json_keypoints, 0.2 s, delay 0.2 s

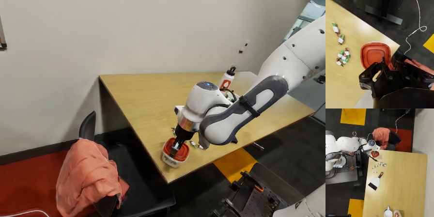R 483 96 93, 0 0 -100, -29 96 0, 29. Camera 294 626 662, 43 -71 -56, -70 -65 29
{"arm": {"points": [482.7, 96.7, 213.2, 489.6, 72.9, 93.3, 475.5, 119.6, 93.1]}}

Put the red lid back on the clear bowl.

{"arm": {"points": [481.8, 97.0, 215.3, 490.5, 67.9, 95.4, 473.0, 125.4, 95.2]}}
